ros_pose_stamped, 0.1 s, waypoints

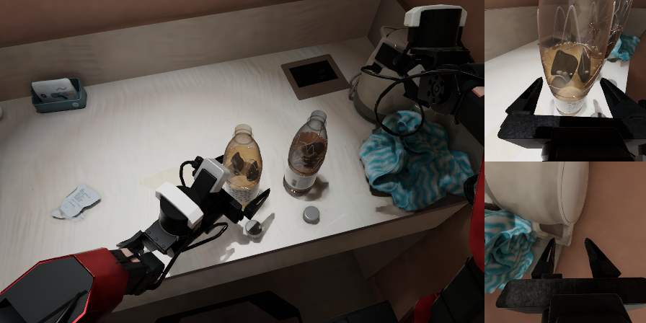R 420 -488 204, 55 -66 -51, 33 -39 86, 51. L 335 -112 89, 59 -78 -21, -80 -60 1, 99. Camera 29 -45 654, 51 -10 -85, -20 -98 0
right_pose: {position: {x: 0.4198, y: -0.4877, z: 0.2037}, orientation: {x: 0.817, y: 0.299, z: 0.168, w: 0.463}}
right_gripper: {position: 0.0511}
left_pose: {position: {x: 0.3352, y: -0.1119, z: 0.0888}, orientation: {x: 0.696, y: -0.345, z: 0.563, w: 0.283}}
left_gripper: {position: 0.0994}

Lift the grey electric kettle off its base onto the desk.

right_pose: {position: {x: 0.4197, y: -0.4887, z: 0.2026}, orientation: {x: 0.819, y: 0.296, z: 0.167, w: 0.463}}
right_gripper: {position: 0.0515}
left_pose: {position: {x: 0.3354, y: -0.1101, z: 0.0780}, orientation: {x: 0.706, y: -0.350, z: 0.551, w: 0.276}}
left_gripper: {position: 0.1006}
